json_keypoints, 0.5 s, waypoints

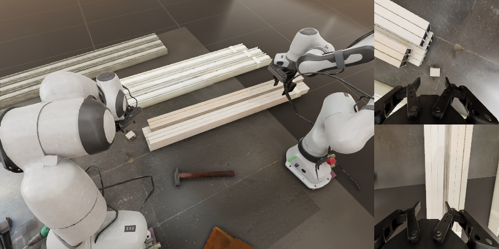R 363 -553 136, -1 -1 -100, 100 -4 -1, 73. L 500 296 99, 1 1 -100, -43 90 0, 73. Camera -158 260 979, 51 -23 -83, -42 -91 0
{"right": {"points": [364.2, -551.7, 255.8, 316.8, -551.5, 136.2, 409.4, -555.3, 135.4]}, "left": {"points": [499.3, 295.4, 218.5, 480.3, 338.2, 98.6, 519.9, 254.1, 98.4]}}

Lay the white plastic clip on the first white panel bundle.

{"right": {"points": [364.0, -551.8, 255.8, 316.5, -551.6, 136.2, 409.7, -555.1, 135.5]}, "left": {"points": [501.5, 294.9, 210.0, 482.5, 337.0, 90.0, 520.0, 252.5, 90.0]}}
